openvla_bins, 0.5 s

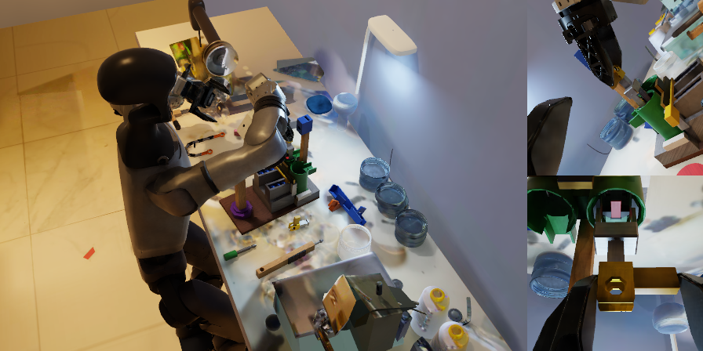R 49 -102 1231, 33 46 82, -52 -64 56, 43. L -108 -173 1294, 67 46 -58, -45 88 18, 70. Camera 1028, 0 -67 -75

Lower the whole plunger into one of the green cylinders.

128 135 136 128 129 127 0 128 128 128 128 128 128 219
